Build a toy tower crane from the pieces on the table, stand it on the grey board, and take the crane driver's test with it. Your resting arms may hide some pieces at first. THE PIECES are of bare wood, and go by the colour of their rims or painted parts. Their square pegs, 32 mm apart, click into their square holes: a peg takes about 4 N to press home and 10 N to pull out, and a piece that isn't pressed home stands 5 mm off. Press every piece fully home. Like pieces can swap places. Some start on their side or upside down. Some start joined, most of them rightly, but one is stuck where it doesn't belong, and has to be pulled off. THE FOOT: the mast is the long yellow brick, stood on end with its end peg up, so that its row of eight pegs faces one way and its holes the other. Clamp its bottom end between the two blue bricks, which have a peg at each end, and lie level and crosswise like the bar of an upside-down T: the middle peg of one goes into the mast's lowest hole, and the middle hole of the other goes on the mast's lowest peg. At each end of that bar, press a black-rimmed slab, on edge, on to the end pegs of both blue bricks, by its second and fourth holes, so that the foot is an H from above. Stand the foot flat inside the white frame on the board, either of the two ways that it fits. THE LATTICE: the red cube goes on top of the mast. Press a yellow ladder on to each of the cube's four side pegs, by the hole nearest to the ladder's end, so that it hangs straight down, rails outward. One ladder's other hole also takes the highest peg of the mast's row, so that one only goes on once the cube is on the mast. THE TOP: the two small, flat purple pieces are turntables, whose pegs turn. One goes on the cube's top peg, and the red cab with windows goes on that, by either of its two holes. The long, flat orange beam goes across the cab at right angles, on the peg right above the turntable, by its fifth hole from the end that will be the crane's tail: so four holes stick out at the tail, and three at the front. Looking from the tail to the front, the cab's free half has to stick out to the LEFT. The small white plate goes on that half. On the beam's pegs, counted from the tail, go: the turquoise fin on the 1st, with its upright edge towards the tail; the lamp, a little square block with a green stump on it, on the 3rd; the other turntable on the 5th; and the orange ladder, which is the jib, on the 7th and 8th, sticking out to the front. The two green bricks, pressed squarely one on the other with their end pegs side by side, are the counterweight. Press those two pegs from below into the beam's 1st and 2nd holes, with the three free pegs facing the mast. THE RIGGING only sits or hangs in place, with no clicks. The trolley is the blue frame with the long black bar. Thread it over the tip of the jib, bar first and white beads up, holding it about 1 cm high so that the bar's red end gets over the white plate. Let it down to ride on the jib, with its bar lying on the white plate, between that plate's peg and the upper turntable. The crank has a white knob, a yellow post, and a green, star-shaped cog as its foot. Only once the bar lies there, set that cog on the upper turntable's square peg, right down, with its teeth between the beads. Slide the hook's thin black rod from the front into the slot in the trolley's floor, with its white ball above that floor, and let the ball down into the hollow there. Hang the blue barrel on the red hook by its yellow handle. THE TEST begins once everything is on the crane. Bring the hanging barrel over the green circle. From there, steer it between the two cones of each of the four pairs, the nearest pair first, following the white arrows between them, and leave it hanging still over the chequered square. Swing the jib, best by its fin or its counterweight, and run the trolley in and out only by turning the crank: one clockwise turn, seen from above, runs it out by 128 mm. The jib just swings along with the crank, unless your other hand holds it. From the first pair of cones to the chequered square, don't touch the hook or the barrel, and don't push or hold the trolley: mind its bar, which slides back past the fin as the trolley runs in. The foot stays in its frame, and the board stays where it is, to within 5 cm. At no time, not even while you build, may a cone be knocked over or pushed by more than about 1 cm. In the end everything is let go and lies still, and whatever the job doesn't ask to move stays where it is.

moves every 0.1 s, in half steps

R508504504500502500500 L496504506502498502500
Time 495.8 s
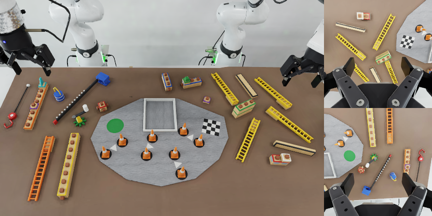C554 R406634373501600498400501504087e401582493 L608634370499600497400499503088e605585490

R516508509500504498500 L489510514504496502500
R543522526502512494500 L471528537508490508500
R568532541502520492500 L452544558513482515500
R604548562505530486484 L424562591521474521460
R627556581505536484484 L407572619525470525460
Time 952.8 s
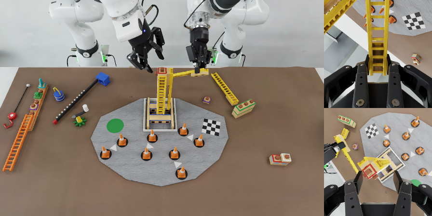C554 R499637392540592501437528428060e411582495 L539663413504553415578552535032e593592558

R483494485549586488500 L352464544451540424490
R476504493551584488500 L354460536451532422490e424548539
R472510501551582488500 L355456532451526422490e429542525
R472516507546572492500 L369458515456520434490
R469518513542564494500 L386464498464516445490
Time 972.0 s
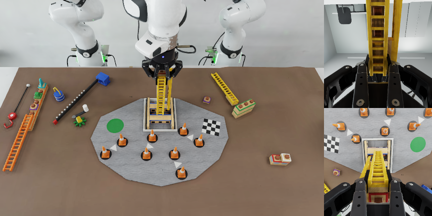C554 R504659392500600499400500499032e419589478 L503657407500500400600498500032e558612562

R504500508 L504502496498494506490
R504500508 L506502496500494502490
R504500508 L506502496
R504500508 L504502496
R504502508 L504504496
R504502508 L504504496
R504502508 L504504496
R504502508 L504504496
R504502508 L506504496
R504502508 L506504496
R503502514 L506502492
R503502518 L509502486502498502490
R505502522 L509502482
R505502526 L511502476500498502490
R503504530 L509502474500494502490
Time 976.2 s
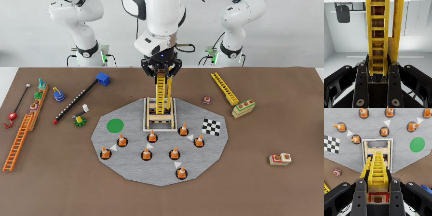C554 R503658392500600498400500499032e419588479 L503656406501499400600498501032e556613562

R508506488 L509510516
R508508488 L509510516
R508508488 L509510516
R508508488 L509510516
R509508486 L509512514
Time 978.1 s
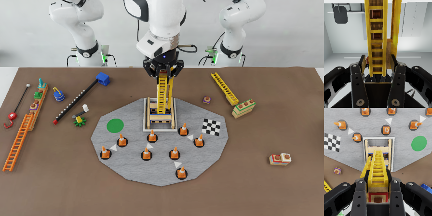C554 R505658392501600500400501498035e419589477 L505658408503500400600499503053e557613563

R496506496498500500522 L494502494
R494508500500500500516 L494498494
R492510502 L494498498
R492510502 L494498504
R494510502 L493498520
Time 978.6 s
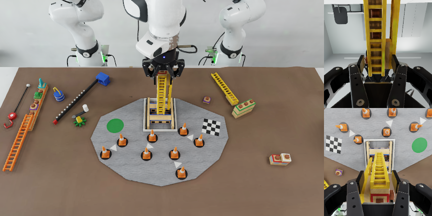C554 R505658391501600499400501499054e419589477 L505658408503500400600499503055e558613564

R494510504 L493496538
R494510504 L500496558502502504500
R494510504 L513494573506500510500
R494510504 L543492570513496527500
R496508504 L568492561520494541500
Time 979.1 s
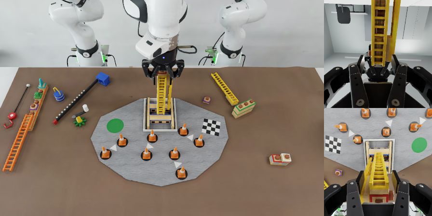C554 R505658391501600500400501499054e419589477 L505657417501502400600505501055e566611568

R496506504 L598494542530490561500
R498504502 L615502526539488578500
L625508519545486588500
L628510515547482592500
L623508517546476594500e646458494
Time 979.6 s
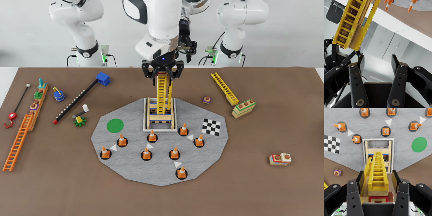C554 R504659391501600500400501499054e419589477 L527654420505526403586548517055e588603571

L617508521544472594500e656468492
L613506524543468592500
L611506524543466588500
L615498522541460584500
L617488525539454580500
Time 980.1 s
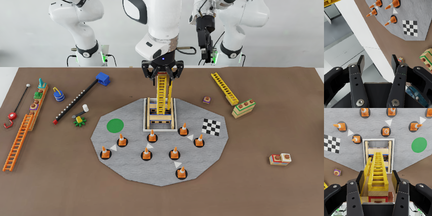C554 R504659391501600500400501498054e419589477 L550656421504556417540575553055e613598567

L621478527535448577500
L621472531533444575500
L623472533533440571500e589564537
L621472533533438567500e569560537
L617470531534434565500
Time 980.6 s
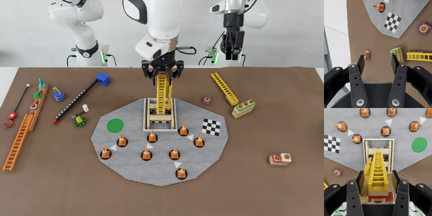C554 R504659391501600500400501498054e419589477 L575655423505577437482563575055e628603569

L611468526534430563500
L611468522536424559500
L615468518536420553500
L618468515536416547500
L618470509538414542500
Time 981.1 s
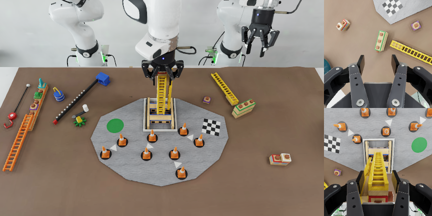C554 R504659391501600500400501498054e419589477 L598653428502591459430530565055e627604570

L616472502541410536500
L614474498543410532500
L610476494543408528500
L610476492543410524500
L596476490537418517500
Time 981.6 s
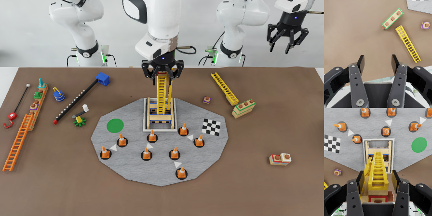C554 R504659391501600500400501499054e419589477 L621650431502599486402505520055e616594561

L584476489534428511500
L556478488524446509500
L534480489516462507500
L514482493508476506500
L502484496502486506500
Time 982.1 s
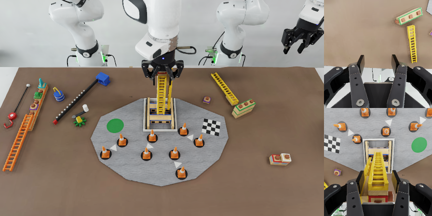C554 R504659391501600500400501498054e419589477 L632650430502600500400502493055e612586549

L496484498500490506500
L494484500498492506500
L494484500498494506500
L494484500498494506500
L496486500498496506500
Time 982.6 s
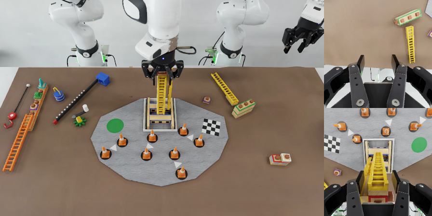C554 R504659391501600500400501498054e419589477 L632648430501600500400501490055e611586548

L498490500
L498496500
hold
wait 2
R500494500
R500490500
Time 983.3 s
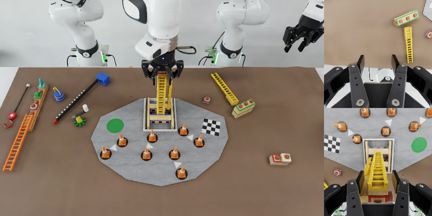C554 R504659391501600500400501499054e419589478 L631647430499600500401499489055e611586548

R500472498
R500454498
R506440496500492500500
R512432494500484500500
R526448495498464500500
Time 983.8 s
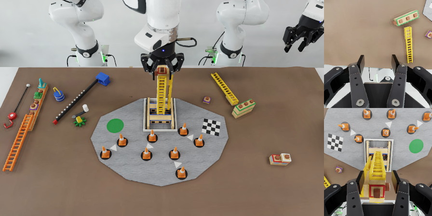C554 R504651391501600499400501493054e419589478 L631647430499600500401499489055e611586548

R536468495496446500500
R550498496492424502500
R560522494490410504500
R568536489486400503500
R573546485486396505500
